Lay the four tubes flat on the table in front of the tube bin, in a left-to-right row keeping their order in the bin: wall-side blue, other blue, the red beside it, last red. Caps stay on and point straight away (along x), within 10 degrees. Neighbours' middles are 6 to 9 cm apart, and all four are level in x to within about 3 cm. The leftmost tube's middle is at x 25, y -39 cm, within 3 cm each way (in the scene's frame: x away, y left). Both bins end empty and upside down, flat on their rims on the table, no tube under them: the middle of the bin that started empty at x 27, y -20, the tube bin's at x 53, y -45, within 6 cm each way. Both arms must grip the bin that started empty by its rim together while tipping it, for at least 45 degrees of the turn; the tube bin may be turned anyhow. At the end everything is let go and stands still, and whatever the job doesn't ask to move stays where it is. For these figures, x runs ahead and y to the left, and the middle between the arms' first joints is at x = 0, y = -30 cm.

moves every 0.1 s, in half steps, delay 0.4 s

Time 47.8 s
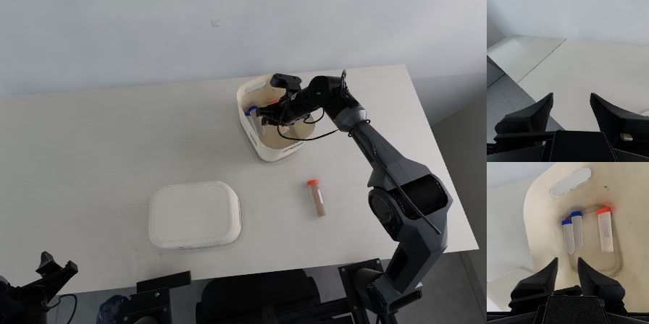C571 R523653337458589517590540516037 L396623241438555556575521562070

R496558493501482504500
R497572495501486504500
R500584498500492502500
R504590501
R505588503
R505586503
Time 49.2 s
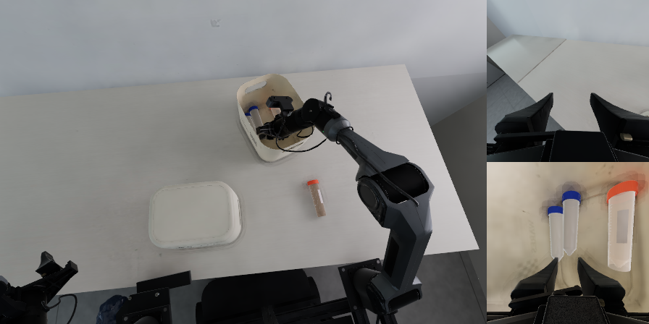C571 R522677337453587513587542527037 L396623241438555556575521562070

R491518527502494484500
R492520525500494484500
R490518524499494485500
R490518524499496487500
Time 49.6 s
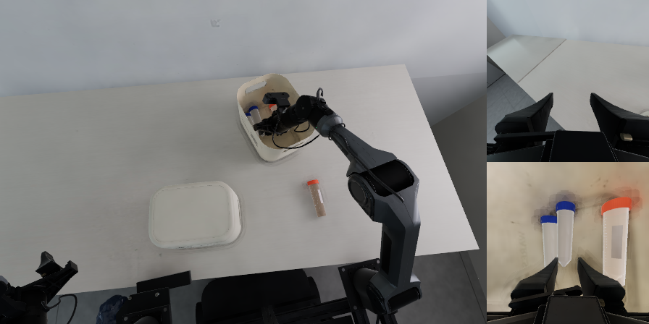C571 R521678344461591517589533530037 L396623241438555556575521562070

R490518524498496489500
R488518524498496491500
R491516512498498493500
R496516501497498495500
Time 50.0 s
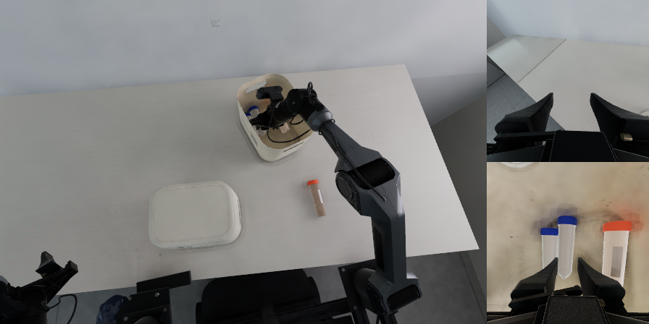C571 R520679349465592517590527534037 L396623241438555556575521562070

R499514496
R499514496
R499514496
R499514496
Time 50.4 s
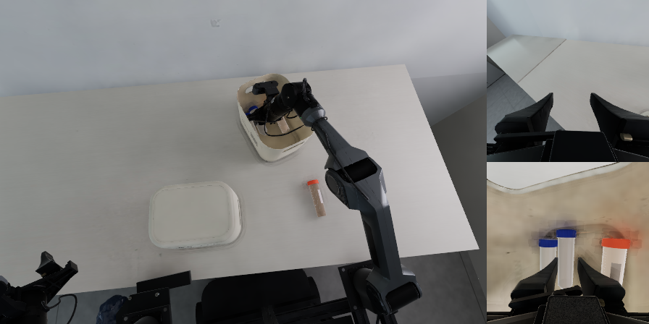C571 R518680353467593517590525536037 L396623241438555556575521562070

R499514496
R499514496
R499514496
R499512498
R499510498
R499508498
R497508495
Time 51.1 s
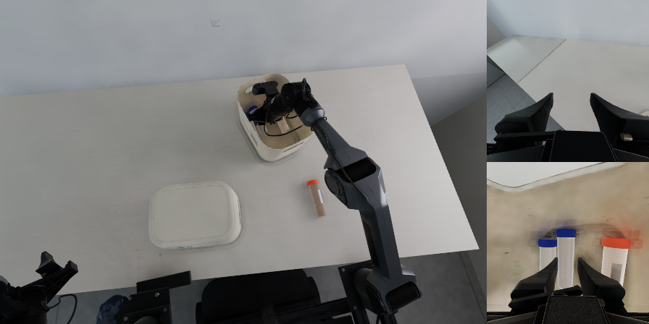C571 R519680353467593516590525536037 L396623241438555556575521562070

R497508495
R499508498
R499508498
R499508498
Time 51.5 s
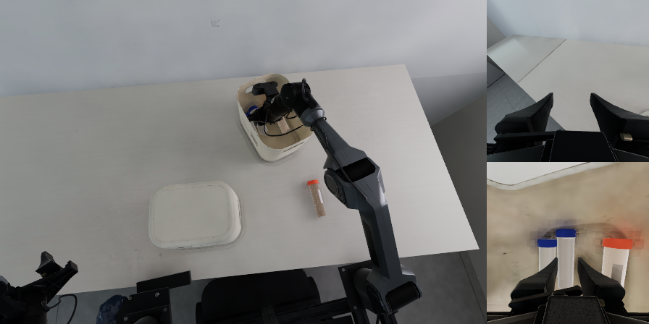C571 R518680353467593516590525536037 L396623241438555556575521562070

R499508496
R499508496
R499508496
R499508496
R499508496
R499508496
R499508496
R499508498
R500506498
R500506498
R500506498
R499506498
R499510498
R499516498
R500516498
R500514498
R500512498499502498495
R500512498499502498495
R500510500498502500490
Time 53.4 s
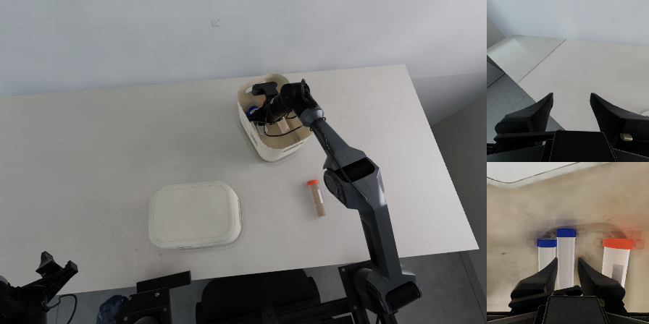C571 R518681353468593516590525536037 L396623241438555556575521562070

R500508500498500500490
R498508500500500500490
R499508498500500500495
R499508498500500500495
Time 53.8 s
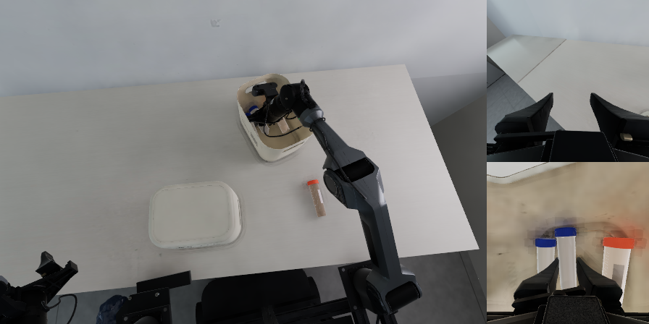C571 R519682352469594516590524535030 L396623241438555556575521562070

R498508500498500500495
R499508498498500500505
R499484498
R500464498500502500500
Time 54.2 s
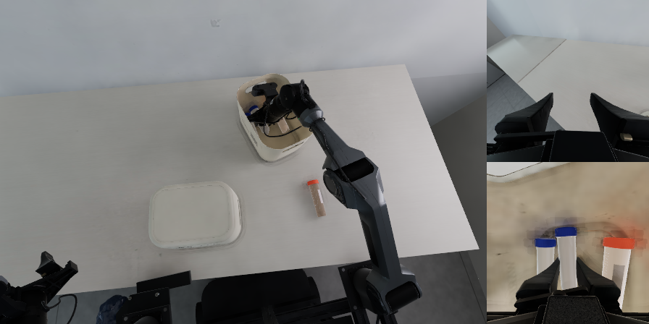C571 R519682352469594516590524535029 L396623241438555556575521562070

R500436498504504501500
R500414502510506502500
R499394506517508506500
R501390504519508507500
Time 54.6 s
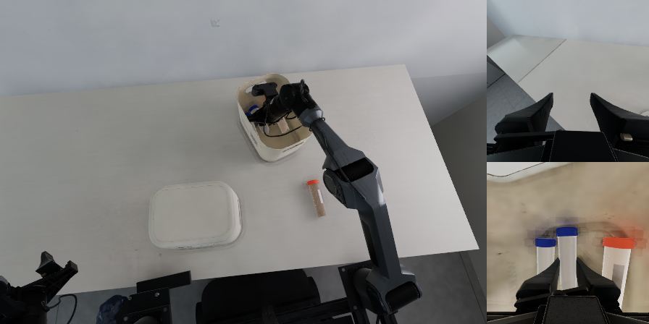C571 R519681352469594515590525535029 L396623241438555556575521562070

R501400504517508506500
R501410504517508506500
R501434504513506505500
R499454504509504504500
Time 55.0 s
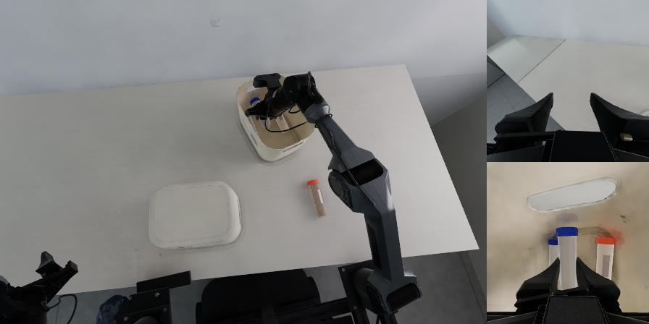C571 R519666353467592522591524534029 L396623241438555556575521562070

R499476504
R500488502
R500492502
R500492502
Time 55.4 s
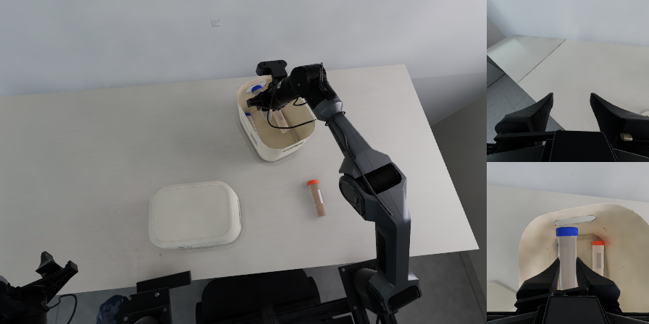C571 R519654353465589529591525533029 L396623241438555556575521562070

R500492502
R500494502
R500494502
R500492502
R500492502
R500492502
R500492502
R499494504
R499494504
R499494504
R499494504
R499494504
R499494504
R500494502
R500494500
R498496500
hold
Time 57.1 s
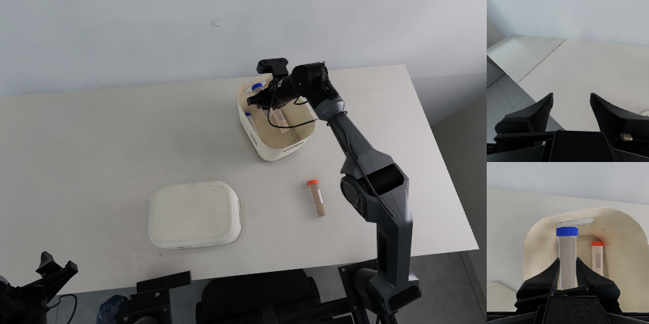C571 R519653354465589530591525532029 L396623241438555556575521562070

hold
hold
R506482483500502498500
R510460465499504496500
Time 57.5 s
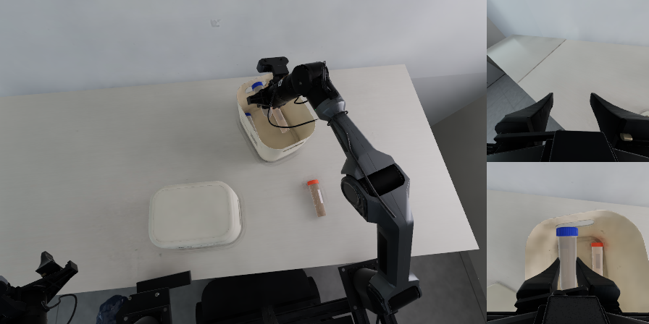C571 R519652354465589531591525532029 L396623241438555556575521562070

R522436425499508494500
R528420394499510494500
R533430366498510493500
R535444358498510493500
R538472353495508495500
R541492349493508494500
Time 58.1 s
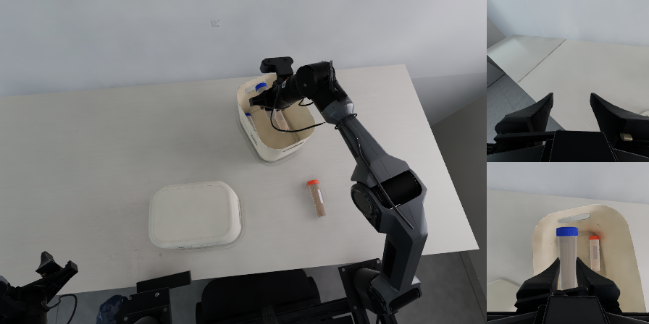C571 R522643344469590531593522529029 L396623241438555556575521562070

R545518350491506496500
R546536353491506496500
R548562363491506496500
R548578372491508494500
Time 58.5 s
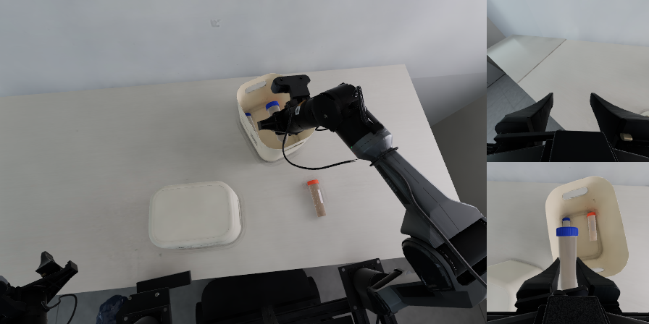C571 R528635319474591531595519524029 L396623241438555556575521562070

R545602392491508494500
R544618406491508494500
R537634433496508493500
R530642452498508493500
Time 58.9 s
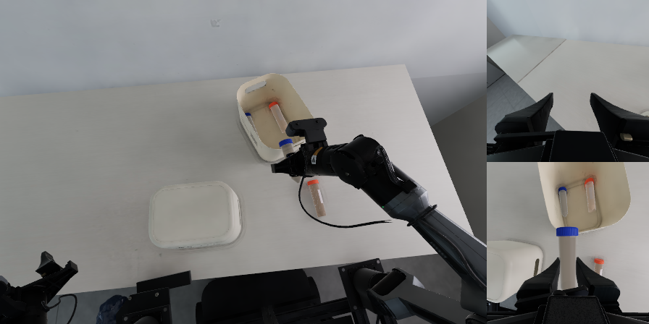C571 R536642294478594527596517520029 L396623241438555556575521562070

R518630476499506496500
R511620488499504496500
R507592496
R505572497
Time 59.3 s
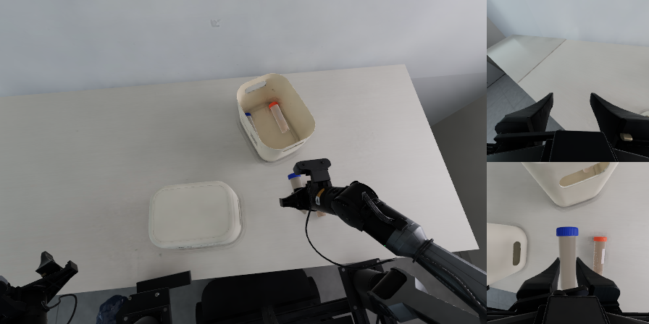C571 R543662280483595525598514515029 L396623241438555556575521562070

R505548497
R503534495
R506522493
R506518493
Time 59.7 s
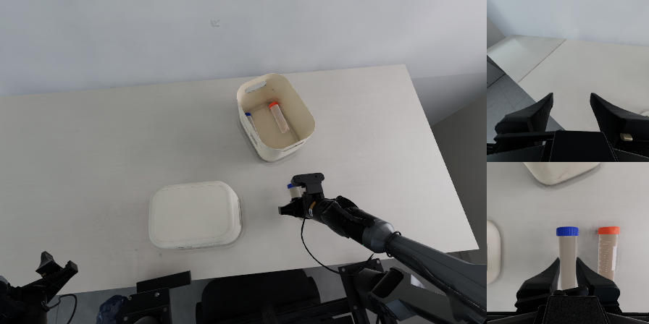C571 R544679280484595526598513513029 L396623241438555556575521562070

R508514492
R508514492
R508512492497500497518
R508512492497500497518
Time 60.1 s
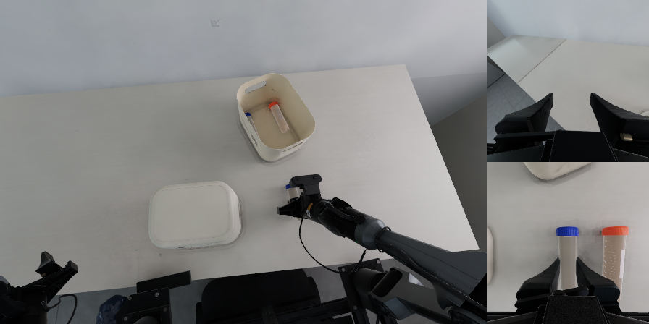C571 R544680280484595526598513513029 L396623241438555556575521562070

R508512492497500497511
R509512490
R509514490495500495500
R509512490495500495500
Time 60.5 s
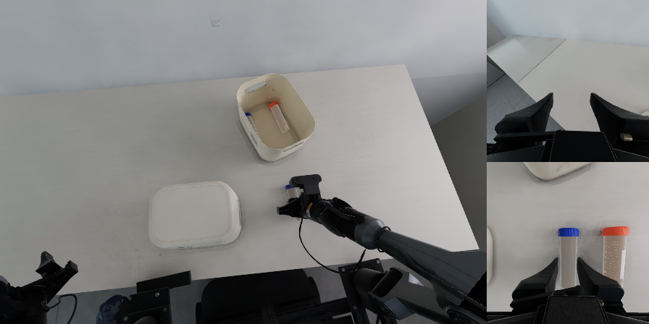C571 R544680280483595527598513513045 L396623241438555556575521562070

R508512492
R508512492495500497500
R509512490495500497500
R509512490495500497500
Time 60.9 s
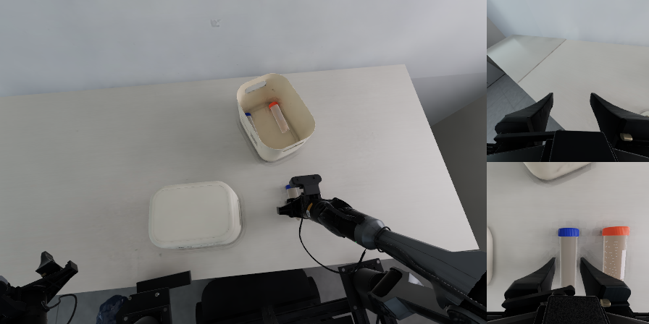C571 R544680280483595527598513513046 L396623241438555556575521562070

R509512490495500495500
R509512490495500495500
R509512490495500497500
R508512492495500497500
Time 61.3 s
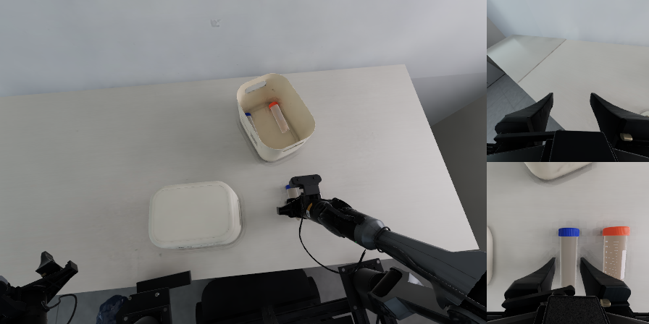C571 R544680280483595527598513513046 L396623241438555556575521562070

R508512492495500497500
R509512490
R509512490495500495500
R508512492495500495500
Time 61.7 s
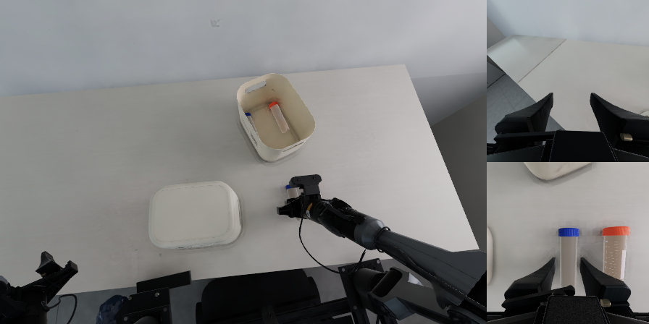C571 R544680280483595527598513514046 L396623241438555556575521562070

R508512492495502497500
R510512492495502497500
R508512492
R509512490495500495500
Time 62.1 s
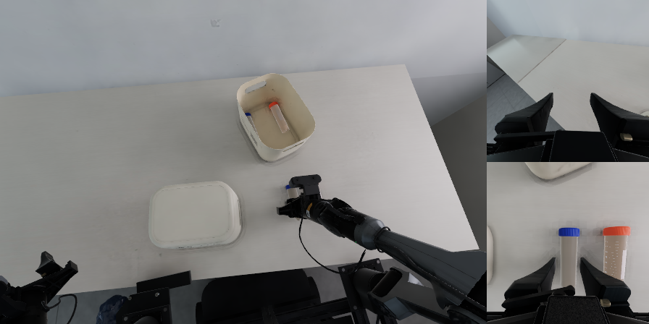C571 R544680280483595527598513514046 L396623241438555556575521562070

R509512490495500495500
R509512490495500497500
R510512492495500497500
R509512490495500495500
R509512490495500495500
R508512492495502497500
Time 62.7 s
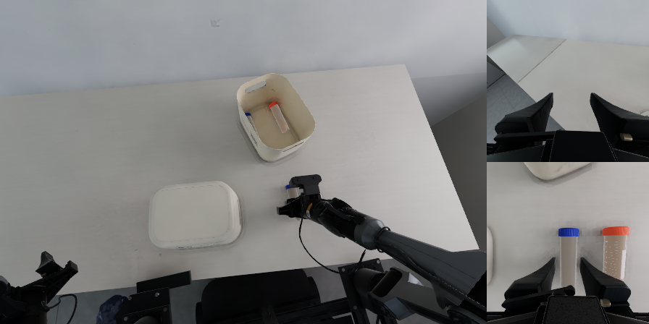C571 R544680280483595527598513513046 L396623241438555556575521562070

R510512492495500497500
R509512490495500497500
R509512490495500495500
R508512492495500495500
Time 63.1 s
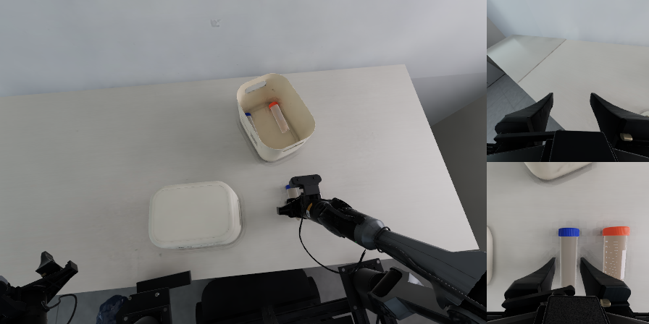C571 R544680280483595527598513513046 L396623241438555556575521562070

R508512492495502497500
R510512492
R508512492495500497500
R509506490495500495500
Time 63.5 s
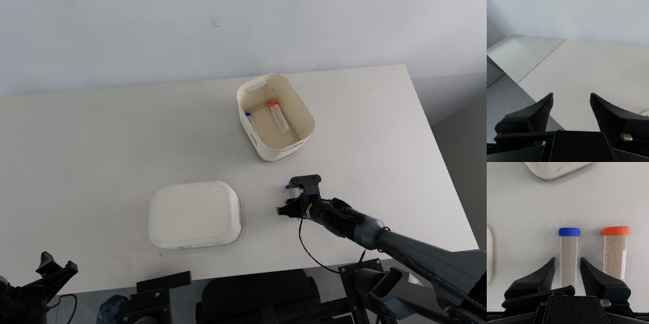C571 R544680280483595527598513514046 L396623241438555556575521562070

R509500490495500495500
R508480492495502497500
R508458494
R501450504508516516500
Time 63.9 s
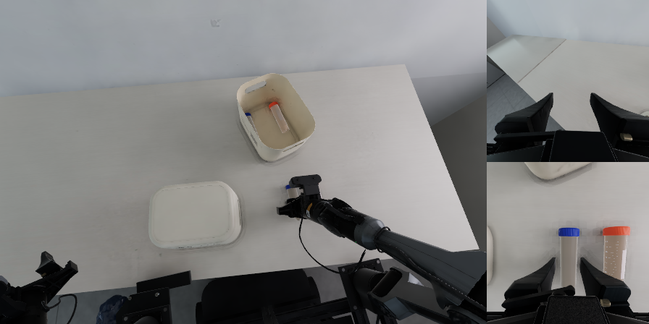C571 R543681280483595527598513514046 L396623241438555556575521562070

R495452511519530533500
R495460521523540549500
R495466528524544555500
R495462536522542561500
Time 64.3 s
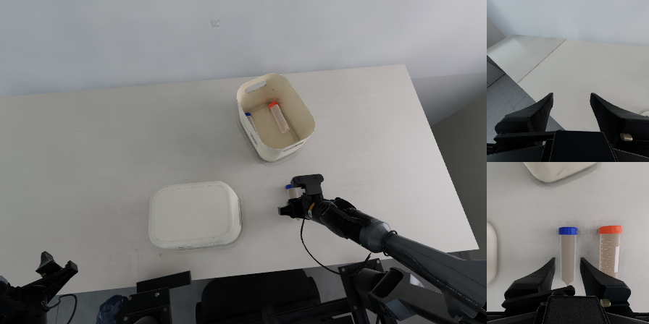C571 R544675280483594528598514512046 L396623241438555556575521562070

R492456541521540565500
R491446547515534572500
R488440551513524575500
R494436558508518576500
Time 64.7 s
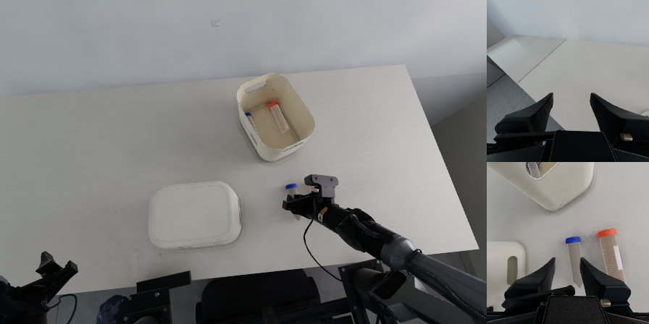C571 R542668284466581547591541494046 L396623241438555556575521562070

R503436564504516575500
R517448566498510567500
R525454568497506561500
R532462563496502550500
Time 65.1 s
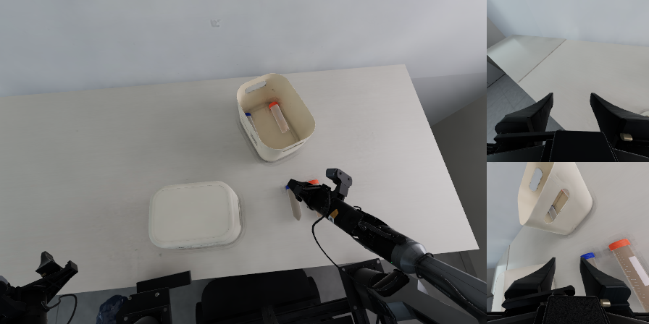C571 R541657294447557563564575485046 L396623241438555556575521562070

R534468556496500542500
R529480540497500530500
R524490527497500520500
R515498516498500510500
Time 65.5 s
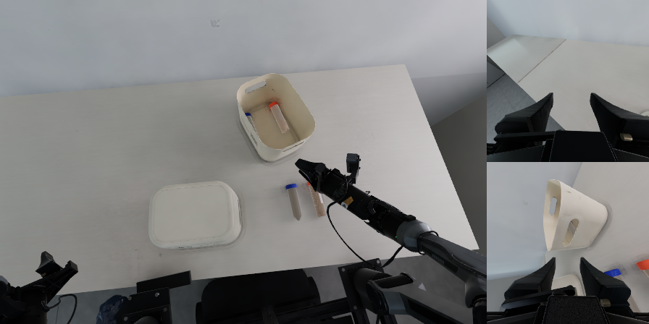C571 R544649305434536566532593482046 L396623241438555556575521562070

R508502510
R505504505
R505506505
R505506505
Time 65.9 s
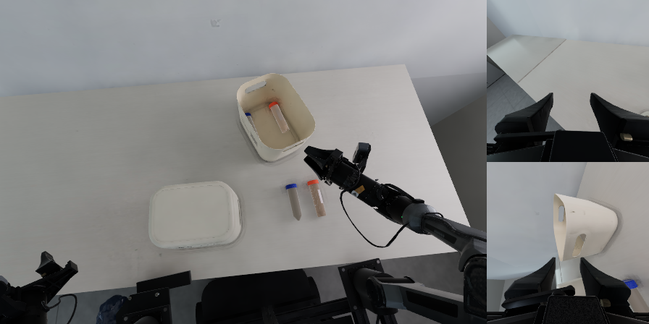C571 R548646310430527566519596480046 L396623241438555556575521562070

R505504505
R505504505
R505504505
R505506505
R505506505
R505504505
R505502505
R505502505
R503502505
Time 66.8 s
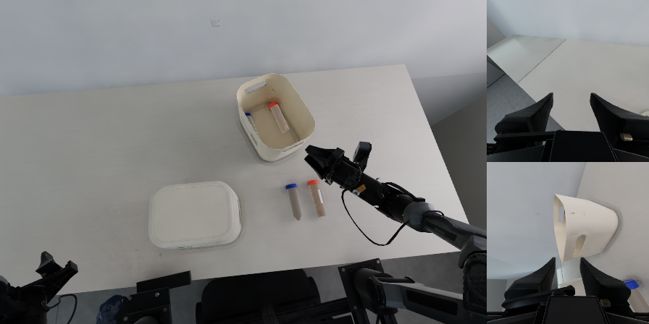C571 R548646310430527565519596480046 L396623241438555556575521562070

R503502505
R503502505
R503502505
R503502503
R503504503
R501504502
R501502502
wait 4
R493508513502494500500
R482514522504488501500
R472516530506486501500
R466516531506488499500
R472510520504492499500
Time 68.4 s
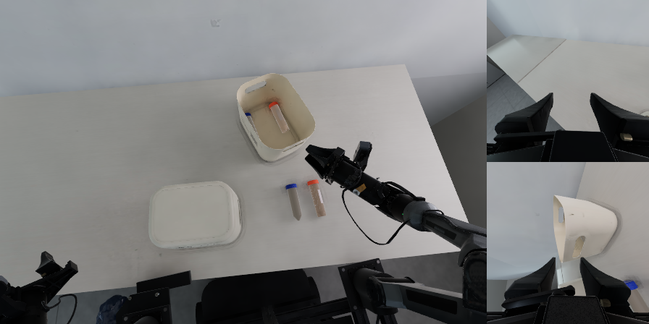C571 R548647311429527565518596480046 L396623241438555556575521562070

R473506516
R475504517
R477504519
R481506518
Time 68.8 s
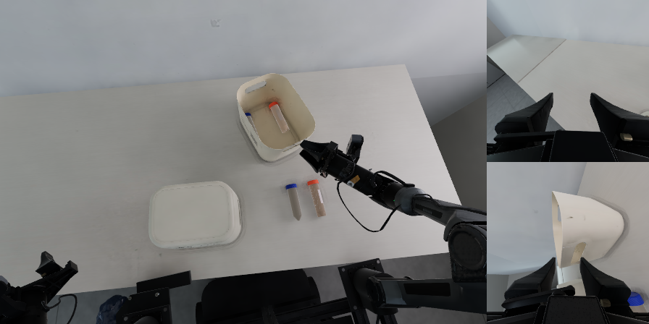C571 R544650316425526561519597482046 L396623241438555556575521562070

R489508512
R489508510
R489508510
R487508513
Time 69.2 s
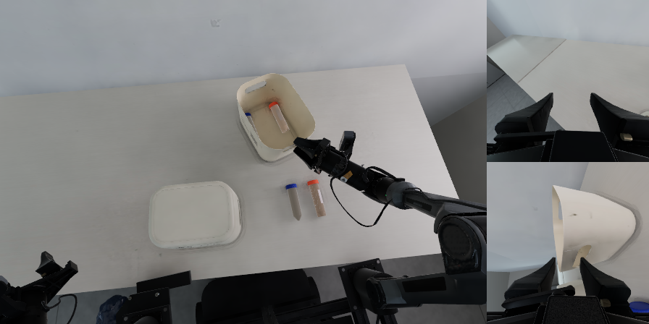C571 R540650318424525560518597483046 L396623241438555556575521562070

R487508513
R489506510
R495506505
R500506502501500496460
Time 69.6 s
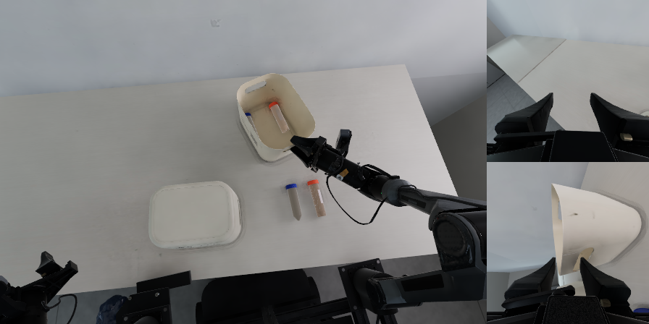C571 R539651319424525560518597483046 L396623241438555556575521562070

R500506502501500496460
R500504502501500496469
R498504501501500496475
R498504501501500496475
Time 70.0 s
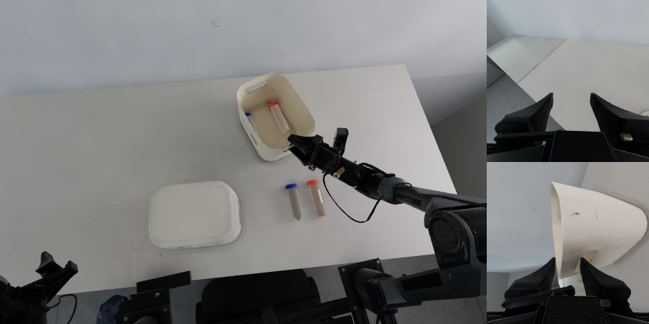C571 R538651320424525560518597483032 L396623241438555556575521562070

R498504501501500496475
hold
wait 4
R502504500
R502504500
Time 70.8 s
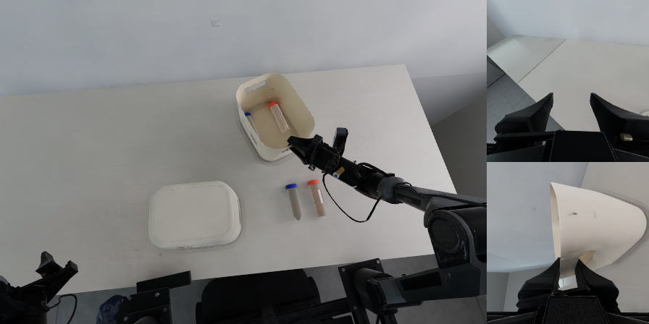C571 R537651321424525560518597483027 L396623241438555556575521562070

R502504499
hold
hold
hold
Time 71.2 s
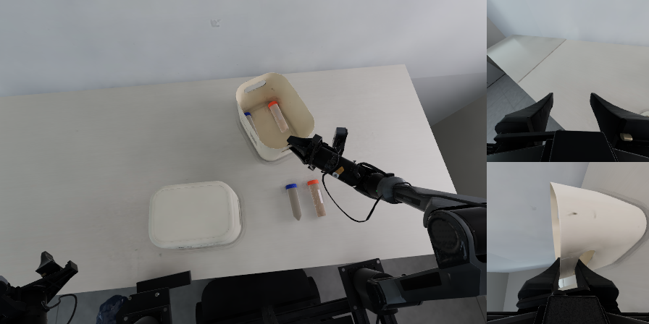C571 R537651321424525560519597484027 L396623241438555556575521562070

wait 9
R506492499500502498490
R513480499503504497490
R534464496511510490490
R553454494516516485490
R573454497522520477490
R580454501526522471490
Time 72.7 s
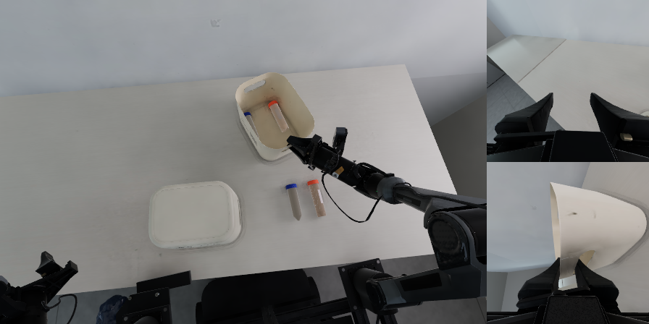C571 R538651321425526561521596484026 L396623241438555556575521562070

R585454504528522468490
R589454507529522466490
R592452510529522466490
R593450514529520464490
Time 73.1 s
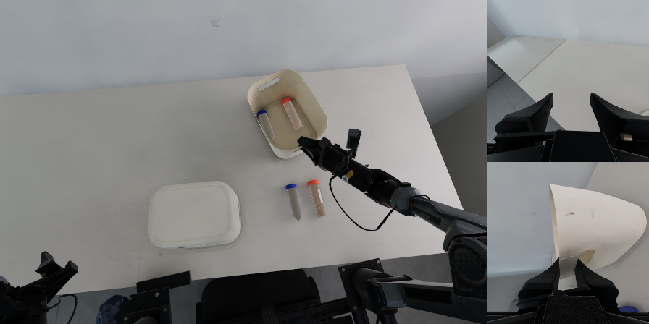C571 R548648319437533570537592490026 L396623241438555556575521562070

R595450517527518463490
R594448519528518462490
R596450521526516461490
R597454524526514459490
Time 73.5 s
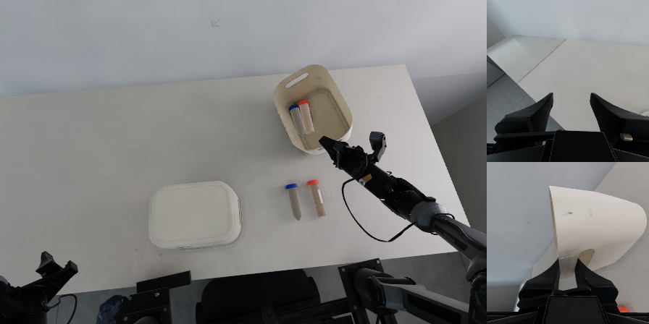C571 R565647319456541580560580493025 L396623241438555556575521562070

R603462527524514459490
R605464532525514457490
R608474537523514456490
R611484541523514456490
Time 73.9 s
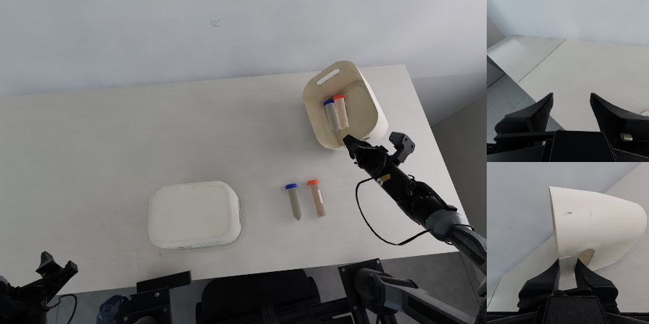C571 R583647320476546585579560490025 L396623241438555556575521562070

R617498545522514454490
R621506546522514452490
R602500545524512461490
R585500539522512468490
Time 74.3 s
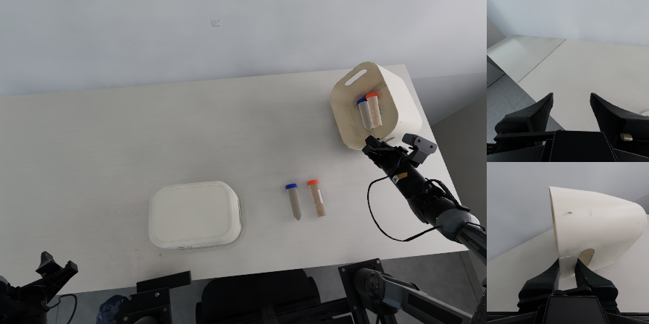C571 R604653322499550587593532483025 L396623241438555556575521562070

R548492532522510477490
R518488527522506479490
R499482522522506479490
R487480519520504478490
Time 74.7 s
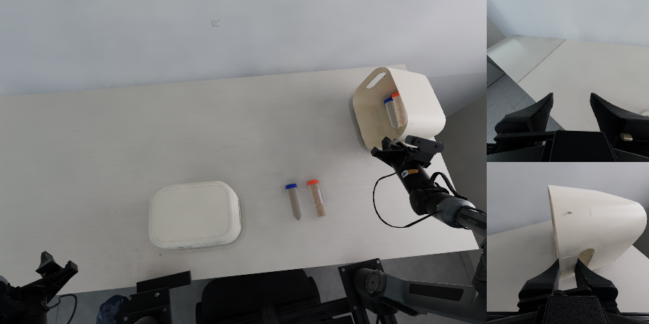C571 R619661325513547587598509480025 L396623241438555556575521562070

R484476517518504476490
R485474513516504475490
R485472511516504477490
R485472511514504477490
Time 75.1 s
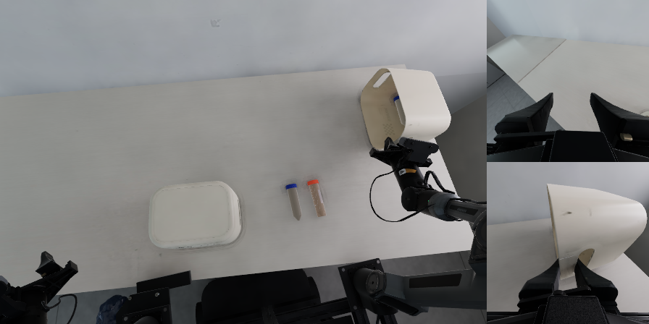C571 R619663326521542588598496479025 L396623241438555556575521562070

R485474511514504477490
R485474511514504475490
R486474509516504475490
R488474507516504477490
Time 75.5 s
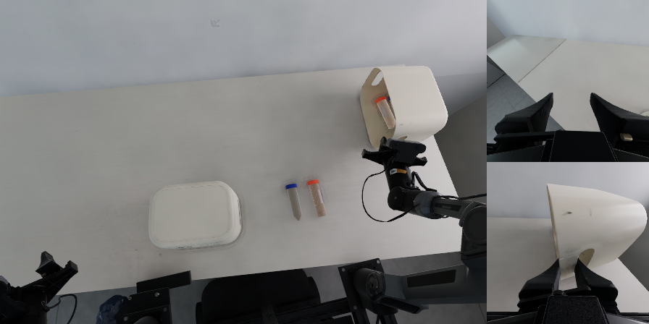C571 R616662327527539588596482479025 L396623241438555556575521562070

R494474507516504485490
R498474508516504494490
R502474509515502499490
R502474507516502502490
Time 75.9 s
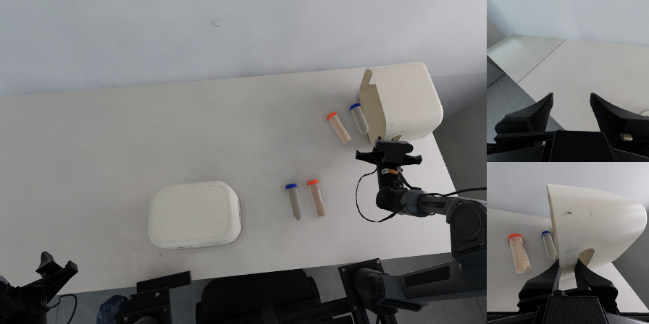C571 R613662327531535588593469479025 L396623241438554556575521562070

R502474509516502502490
R504474507516502502490
R504474507516502502490
R504474507516502502490
